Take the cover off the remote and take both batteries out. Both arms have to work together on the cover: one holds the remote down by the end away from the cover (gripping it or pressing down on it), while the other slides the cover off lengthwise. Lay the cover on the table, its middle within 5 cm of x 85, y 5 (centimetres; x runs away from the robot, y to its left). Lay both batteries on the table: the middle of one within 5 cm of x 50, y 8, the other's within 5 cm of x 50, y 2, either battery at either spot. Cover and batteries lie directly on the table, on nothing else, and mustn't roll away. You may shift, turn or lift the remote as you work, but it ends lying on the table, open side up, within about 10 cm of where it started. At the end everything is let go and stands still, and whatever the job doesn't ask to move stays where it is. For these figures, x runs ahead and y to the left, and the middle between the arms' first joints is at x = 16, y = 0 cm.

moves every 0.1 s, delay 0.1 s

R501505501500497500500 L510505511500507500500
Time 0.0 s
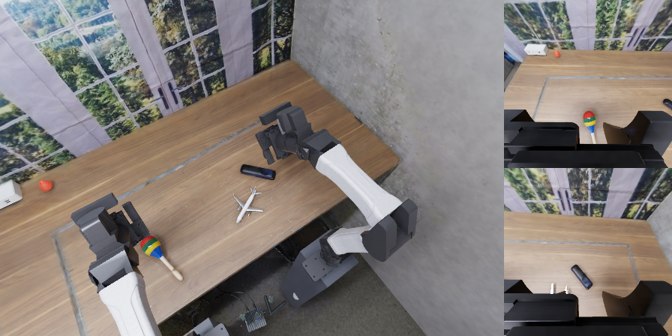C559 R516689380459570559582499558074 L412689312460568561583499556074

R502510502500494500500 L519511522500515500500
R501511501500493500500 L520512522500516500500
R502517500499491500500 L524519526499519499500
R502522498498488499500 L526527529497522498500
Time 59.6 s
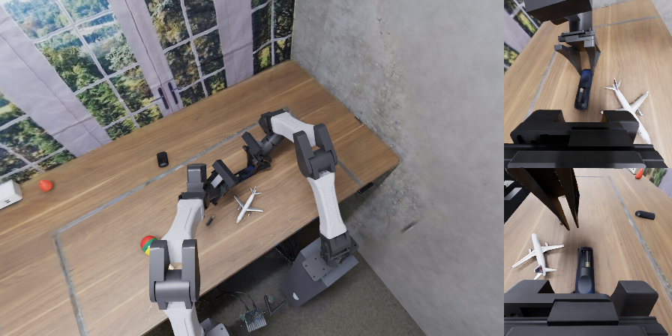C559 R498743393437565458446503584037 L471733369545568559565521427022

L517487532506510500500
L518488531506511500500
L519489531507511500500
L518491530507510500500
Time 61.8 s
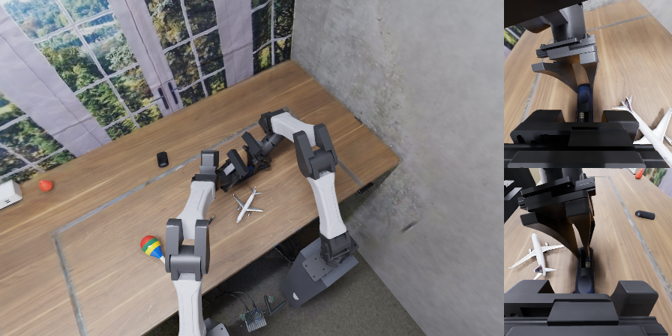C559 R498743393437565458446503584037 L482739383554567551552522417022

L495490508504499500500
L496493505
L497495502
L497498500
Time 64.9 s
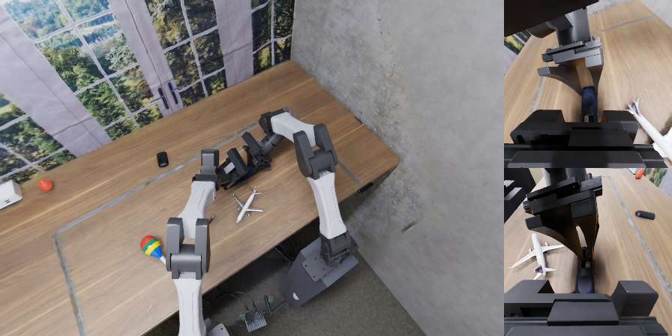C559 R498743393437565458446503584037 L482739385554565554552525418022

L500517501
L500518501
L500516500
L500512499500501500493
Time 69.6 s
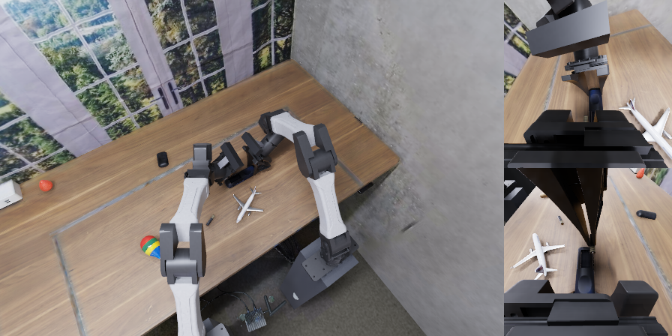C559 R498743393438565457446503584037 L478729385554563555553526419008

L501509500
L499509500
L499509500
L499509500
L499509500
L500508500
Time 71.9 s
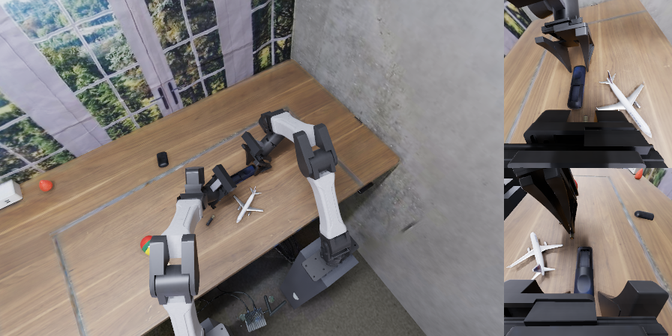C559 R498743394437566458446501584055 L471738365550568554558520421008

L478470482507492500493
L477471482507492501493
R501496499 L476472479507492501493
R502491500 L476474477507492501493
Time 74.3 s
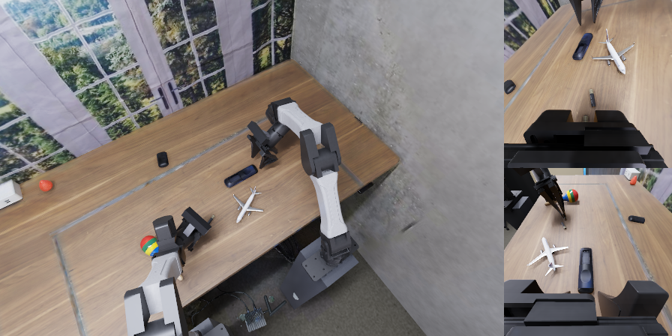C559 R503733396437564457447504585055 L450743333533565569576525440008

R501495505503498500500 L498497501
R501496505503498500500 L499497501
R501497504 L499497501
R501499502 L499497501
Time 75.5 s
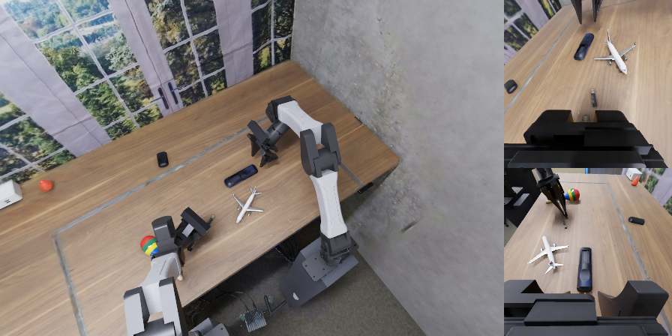C559 R503732398438565457445502584055 L449743334533564569576525440008

L500488500500500500517
L502481497
L500473494499500499504
L498466494500500500505
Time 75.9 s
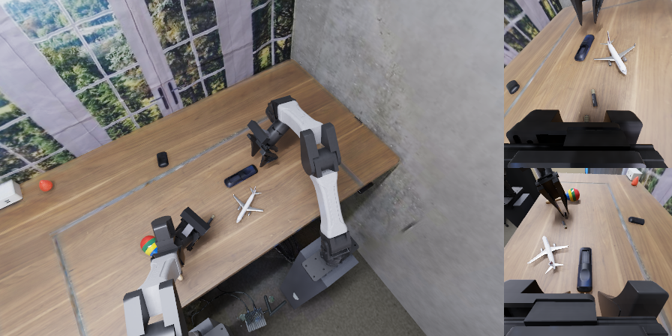C559 R503732398438565457445502584055 L449741333533564570576526441027

L495465493499500500508
L494468490498500500505
L494471487497500500508
L496473484497501500505
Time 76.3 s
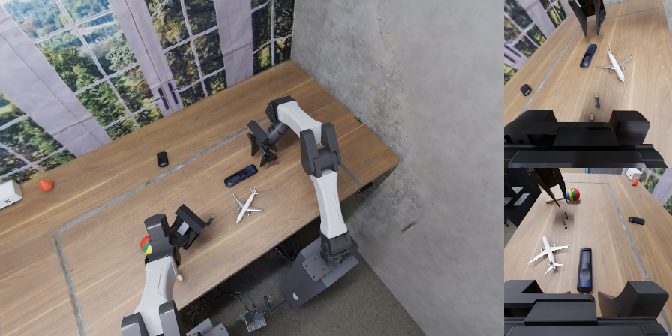C559 R503732398438565457445502584055 L447731332532562572577527442036

L498481487497501500500
L499487492497501500500
L500493496497501500500
L500495497
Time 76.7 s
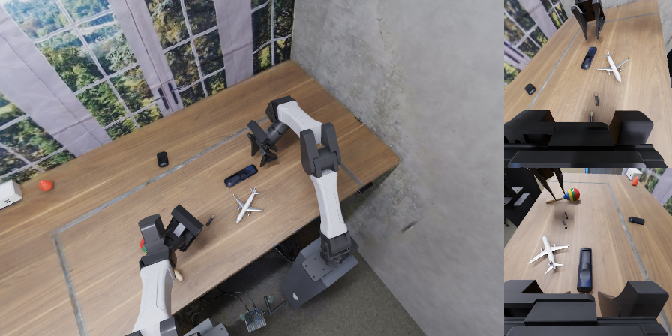C559 R503732398438565457445502584055 L447726329532563571577526442039

L499494499
L498493500
L498493501
L499496500
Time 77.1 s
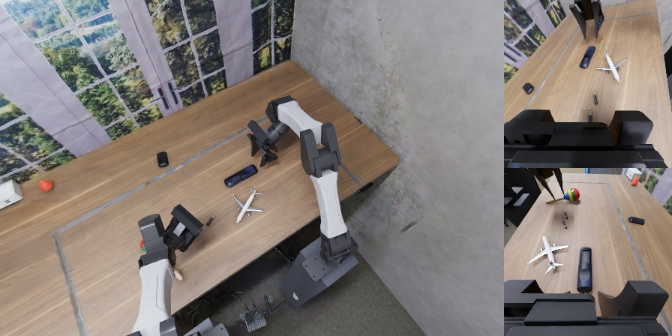C559 R503732398438565457445502584055 L447726329533564570577525441039

L499498499
hold
hold
L500498501
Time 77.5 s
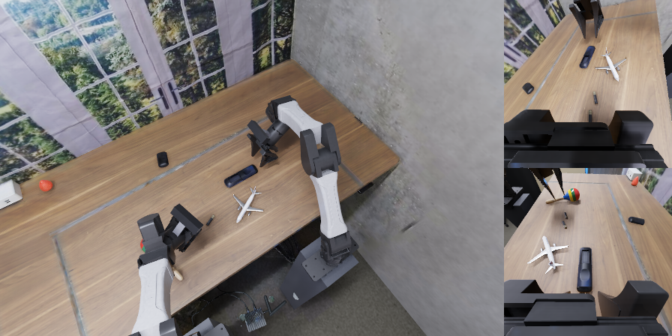C559 R503732398438565457445502584055 L447725328533565569577524441039

L500498501
hold
hold
hold
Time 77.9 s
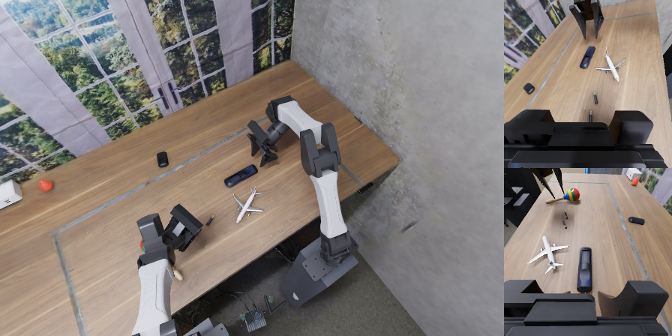C559 R503732398438565457445502584055 L447725328533564569577525441039

hold
hold
hold
hold
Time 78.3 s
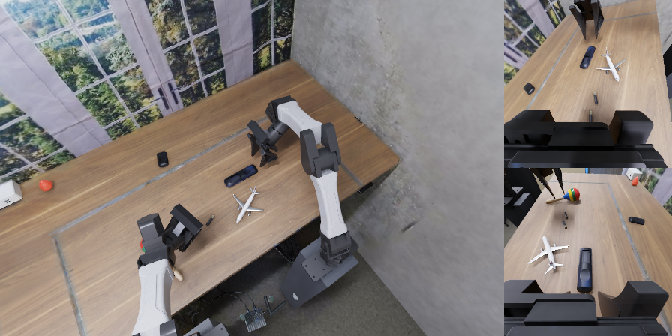C559 R503732398438565457445502584055 L447725328533564569577525441039

hold
hold
hold
hold
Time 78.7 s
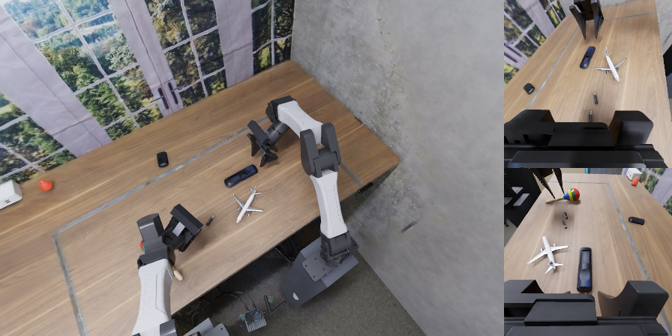C559 R503732398438565457445502584055 L447725328533564569577525441039

hold
hold
hold
hold
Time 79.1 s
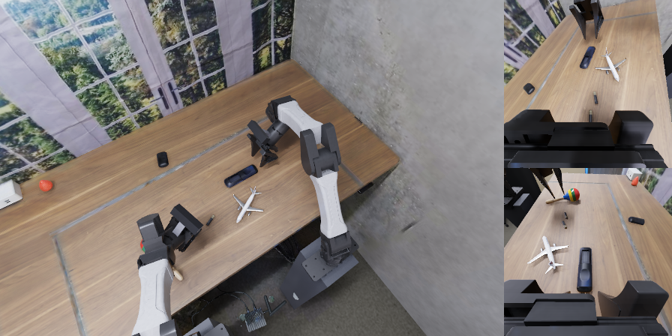C559 R503732398438565457445502584055 L447725328533564569577525441039

done
